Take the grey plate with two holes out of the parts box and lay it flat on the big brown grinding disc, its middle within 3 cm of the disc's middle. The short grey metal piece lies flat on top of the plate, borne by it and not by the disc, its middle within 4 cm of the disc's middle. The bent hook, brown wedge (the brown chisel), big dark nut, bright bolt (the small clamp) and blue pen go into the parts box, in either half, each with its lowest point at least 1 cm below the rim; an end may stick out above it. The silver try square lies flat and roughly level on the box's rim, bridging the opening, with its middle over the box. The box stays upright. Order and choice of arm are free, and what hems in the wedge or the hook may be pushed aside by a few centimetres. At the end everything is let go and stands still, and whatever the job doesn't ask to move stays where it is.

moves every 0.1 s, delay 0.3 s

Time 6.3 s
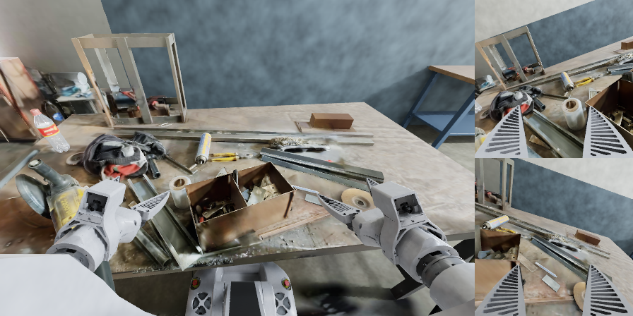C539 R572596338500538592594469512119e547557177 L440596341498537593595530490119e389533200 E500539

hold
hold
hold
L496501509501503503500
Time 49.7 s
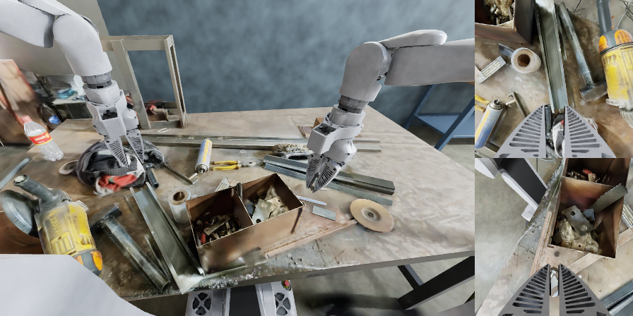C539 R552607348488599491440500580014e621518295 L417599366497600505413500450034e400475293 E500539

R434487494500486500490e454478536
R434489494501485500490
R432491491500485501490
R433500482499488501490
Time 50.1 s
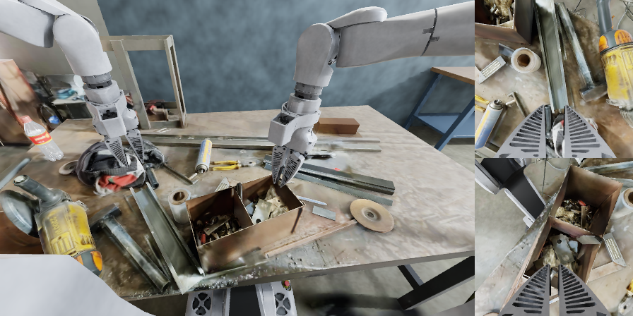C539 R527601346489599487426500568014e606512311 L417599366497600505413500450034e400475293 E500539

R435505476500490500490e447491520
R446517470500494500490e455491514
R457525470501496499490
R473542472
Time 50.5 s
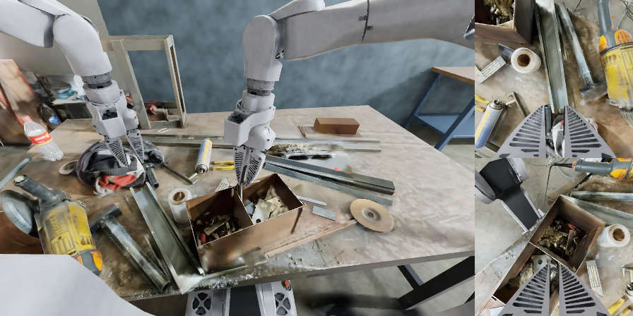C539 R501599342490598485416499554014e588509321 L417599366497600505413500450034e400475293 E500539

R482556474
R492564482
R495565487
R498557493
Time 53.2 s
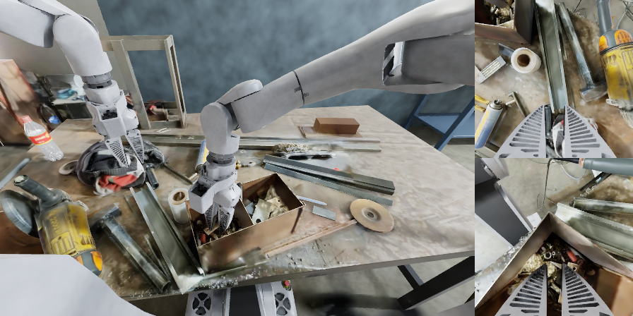C539 R485628327491598485413500549026e572519325 L417599366497600505413500450034e400475293 E500539

R549461525517493492522
R556477528517493492515e527453480
R549500522514495494515e522468483
R536513518511495496509
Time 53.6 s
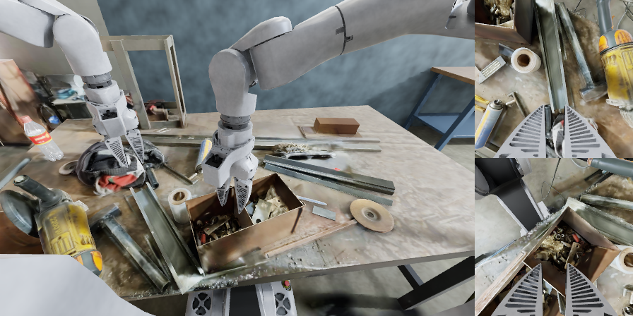C539 R498607333498600498410499543046e581502322 L417599366497600505413500450034e400475293 E500539

R521520511506498498506
R509520506
R503513503
R501505500
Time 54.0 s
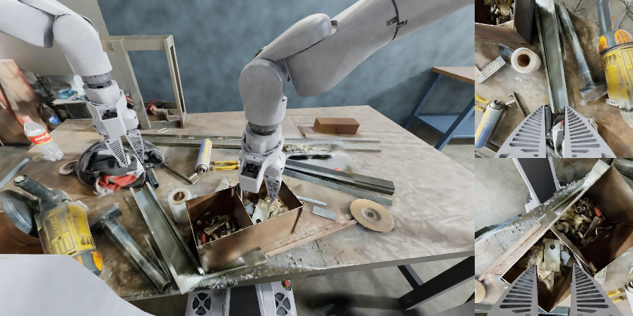C539 R516608340506599515407500536063e588492317 L417599366497600505413500450034e400475293 E500539

hold
hold
hold
R501507503
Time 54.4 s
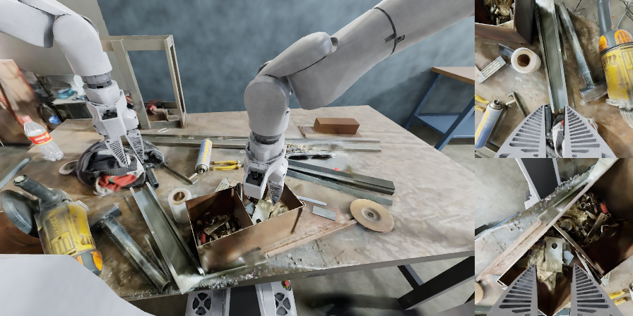C539 R518612341506599516407500536064e589494318 L417599366497600505413500450034e400475293 E500539

R502514504
R503523505
R503528505500499500500
R503531505
R502531504
R502528503
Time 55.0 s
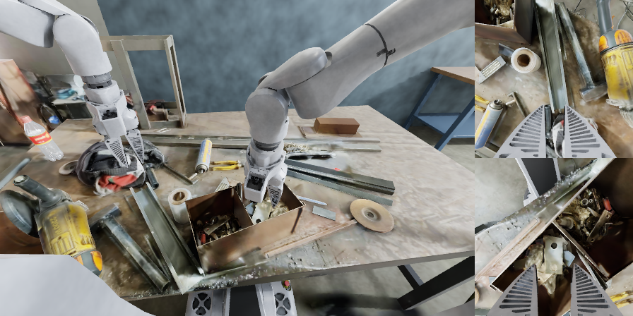C539 R518619343506598516407499536064e588497319 L417599366497600505413500450034e400475293 E500539

R502525502
R501518502
R501513501
R501511502
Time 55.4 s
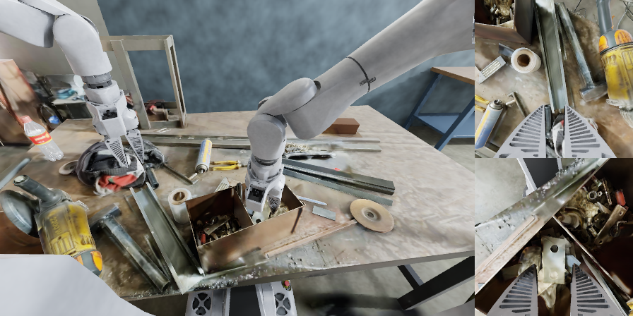C539 R519630345506598516406499535064e587503321 L417599366497600505413500450034e400475293 E500539

R501511502
R501507501
R501505500
R501502501500500500472
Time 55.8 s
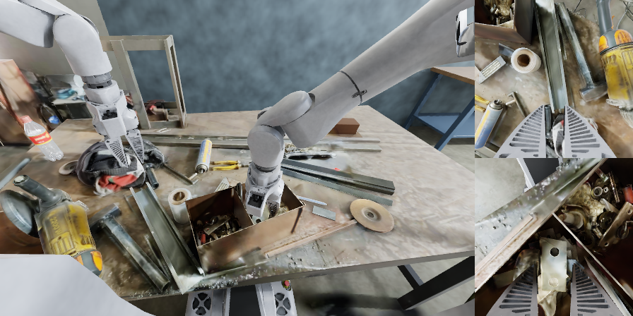C539 R520635346506599516406499535064e586506321 L417599366497600505413500450034e400475293 E500539

R500501501500500500472
R499498501500500500486e501504500
R500498501500500500488
R500499500500500500488
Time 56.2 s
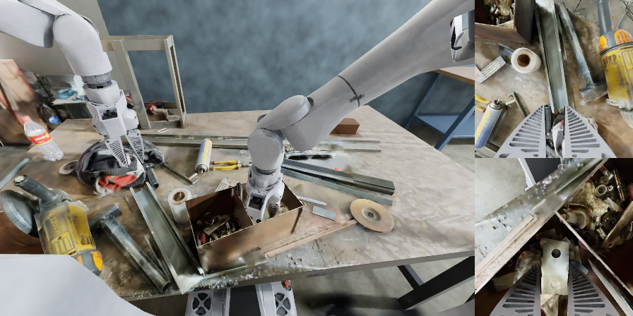C539 R520636346506599516406500535050e586507322 L417599366497600505413500450034e400475293 E500539

R500499500500500500488
hold
R500490502
R500480503
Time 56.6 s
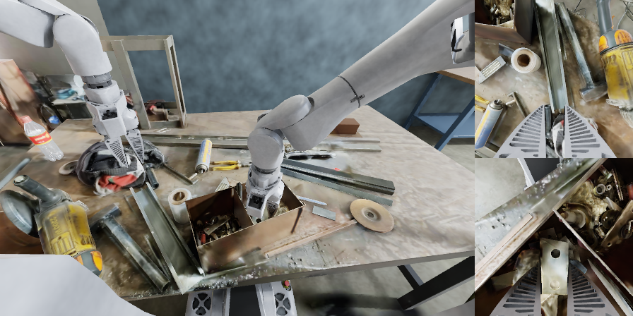C539 R520636346506599516406500535049e587507321 L417599366497600505413500450034e400475293 E500539

R500466505
R502458504
R507446506
R511437506
R521435509
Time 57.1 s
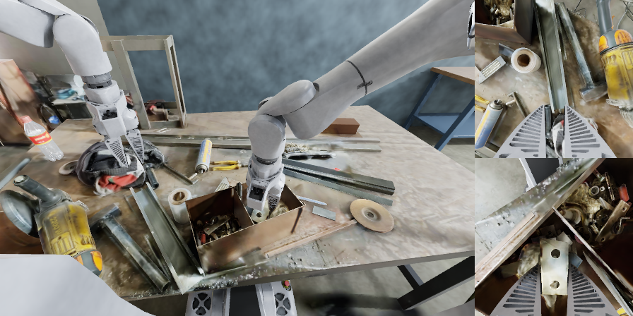C539 R520628347506598516406500535049e589503320 L417599366497600505413500450034e400475293 E500539

R530437510
R544452510
R554466510
R562484510498503502490
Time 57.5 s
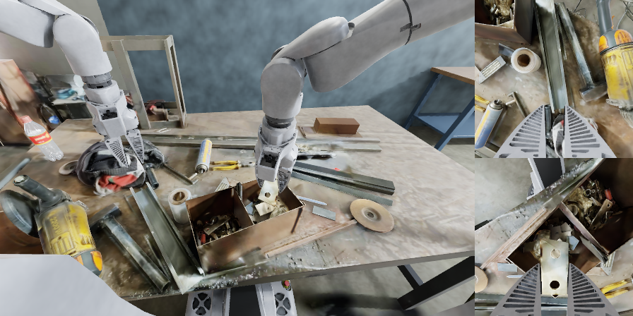C539 R526605350506598516406500535049e597492313 L417599366497600505413500450034e400475293 E500539

R564496510496505503490e537506462
R565507509495506503490e530510467
R562509511496506504490
R561517509495506504490
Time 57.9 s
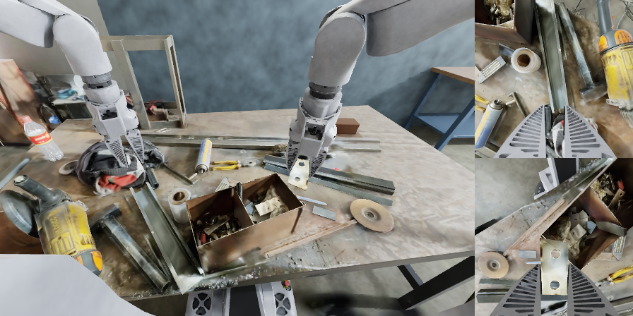C539 R549596353506599513407501537049e613490299 L417599366497600505413500450034e400475293 E500539

R561523506494507504490
R559529504494506504490
R558532503494506503490e506516495
R557536501496503502490e504515497
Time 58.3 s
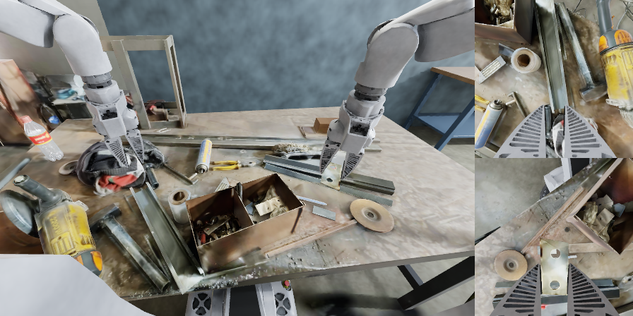C539 R574601356503600506410500545049e623497289 L417599366497600505413500450034e400475293 E500539

R557537502
R553542498
R551546496
R547550494
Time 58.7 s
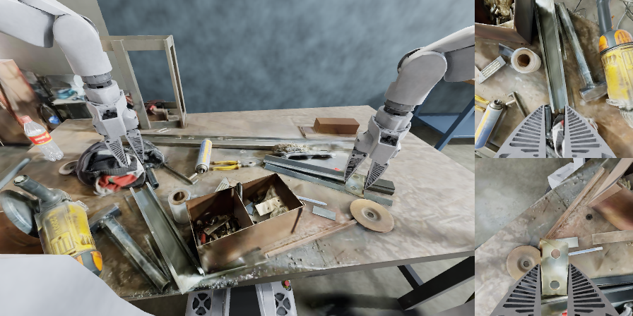C539 R597614359500600500413500550049e625504287 L417599366497600505413500450034e400475293 E500539

R543552495
R531549494
R521544493e495528508
R509531495e496522505
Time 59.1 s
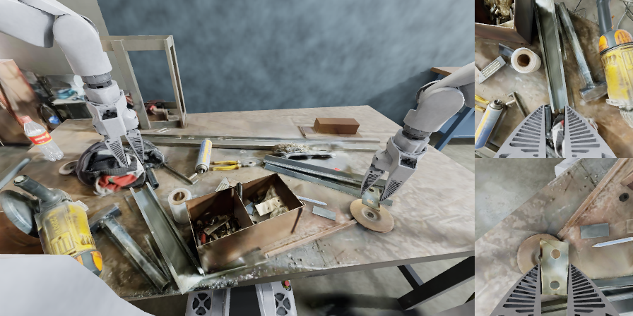C539 R617632359499600501413499550049e626513288 L417599366497600505413500450034e400475293 E500539

R505525492
R501516496
R499511500
R499506501
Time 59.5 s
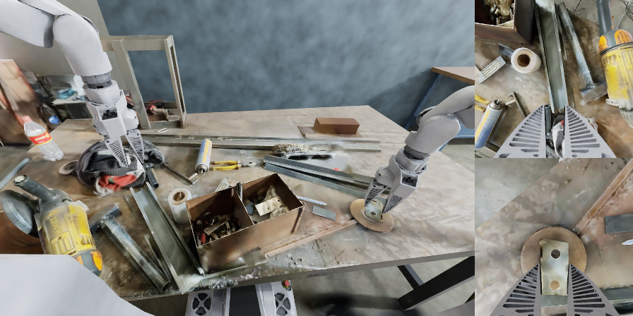C539 R625646358499600500413500550049e624521291 L417599366497600505413500450034e400475293 E500539

R499502502
R499499503
R499499503
R499499503
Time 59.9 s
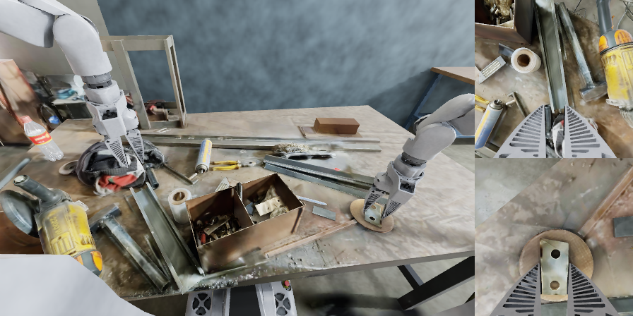C539 R625650357499600499413500550049e623523291 L417599366497600505413500450034e400475293 E500539

R499499503
R499499503
hold
hold
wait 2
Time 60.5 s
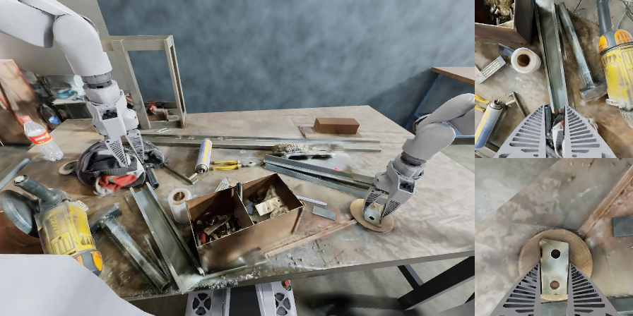C539 R625650357499600499413500550049e623523291 L417599366497600505413500450034e400475293 E500539

R500500500500501500514
R500499500500501500514
R500491499500500500512
R499482499
R493468500
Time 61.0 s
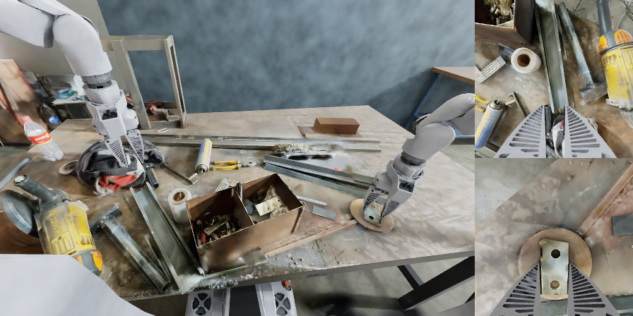C539 R625650358499600499413500550055e623523291 L417599366497600505413500450034e400475293 E500539

R488459499
R472457501498499502509
R459459503496498503509
R447469504494496503516
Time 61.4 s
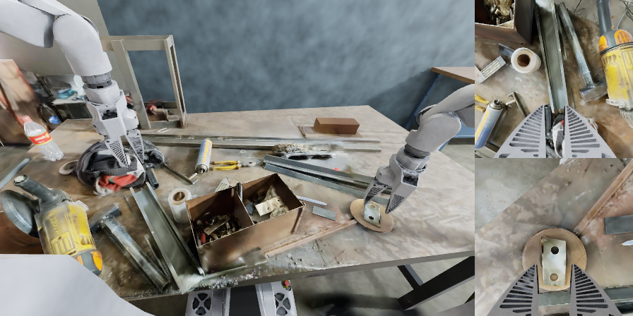C539 R624642358500600499413500550061e624520290 L417599366497600505413500450034e400475293 E500539

R443478504494494503513e486496523
R441496505493494503518e481506528
R441513500492495504513
R453527497493495502512
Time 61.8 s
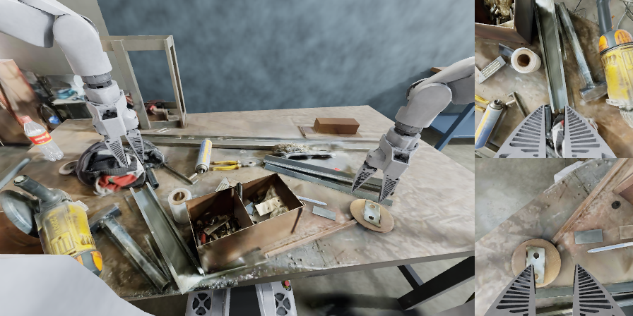C539 R608627360496600494412500548076e622514293 L417599366497600505413500450034e400475293 E500539

R462533497495496501507
R477530496497498501500
R488524495
R498513496
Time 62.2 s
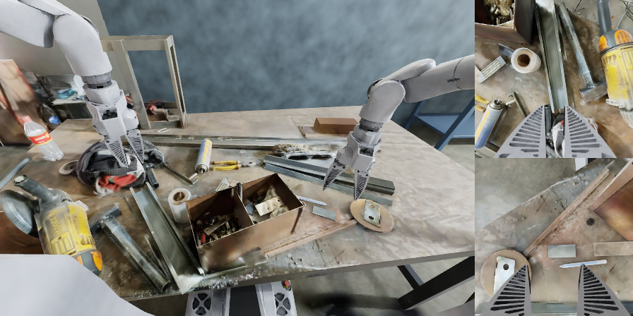C539 R587632362494599486409500542094e614518304 L417599366497600505413500450034e400475293 E500539

R500505498
hold
hold
hold
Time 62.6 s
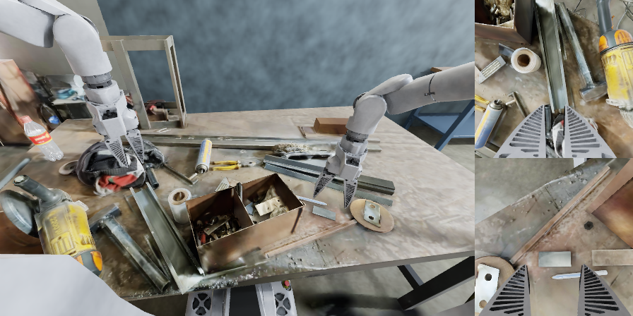C539 R583640361493598484409500541095e611522307 L417599366497600505413500450034e400475293 E500539

R499508499
R498516497
R498523495
R498525495
R499521495
R499516496
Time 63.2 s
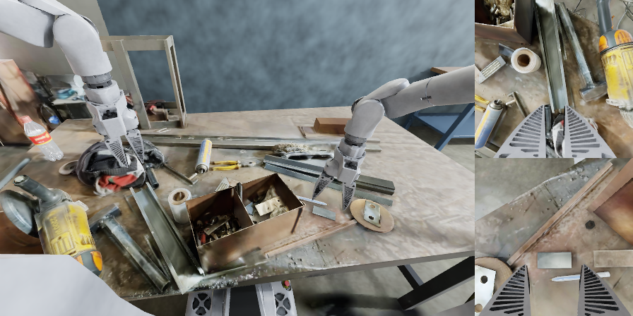C539 R582643361493599485409500541095e611524307 L417599366497600505413500450034e400475293 E500539

R499512497
R499511497
R500508498
R500505499
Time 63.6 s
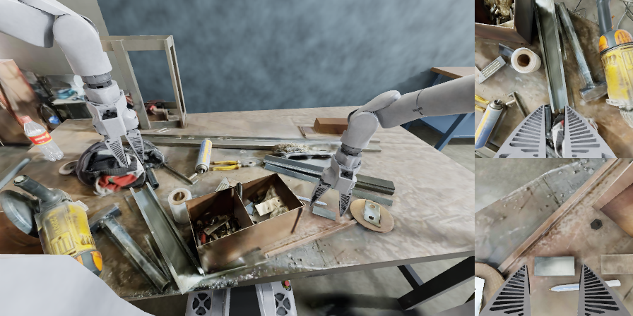C539 R582651359493599484409500541096e609527307 L417599366497600505413500450034e400475293 E500539

R500502500500500500470
R500500500500500500470
R500500500500500500486
R500500500499500500491
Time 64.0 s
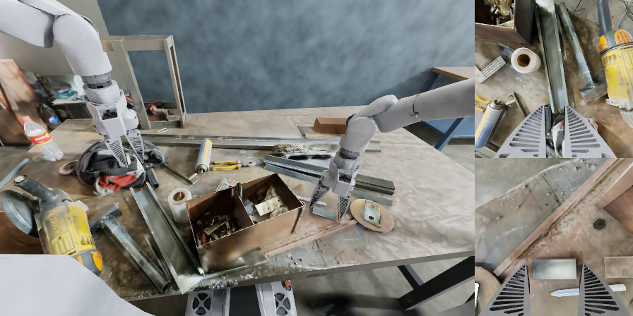C539 R581654359493598484409500541088e609529308 L417599366497600505413500450034e400475293 E500539

R500500500499500500491
R499500498499500500491
R499500497
R499500497
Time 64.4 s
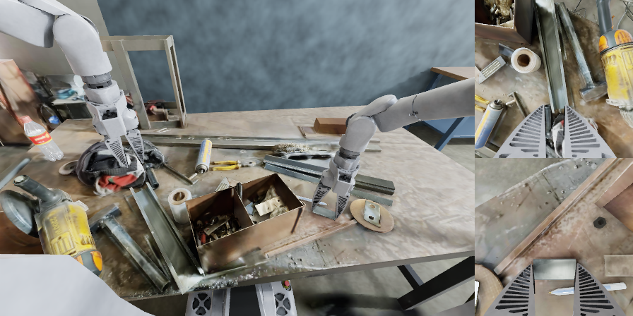C539 R582654360493599485409500541076e609529308 L417599366497600505413500450034e400475293 E500539

R499500497
R499500497
R499500497
R499500498
hold
R501490501
R502480503
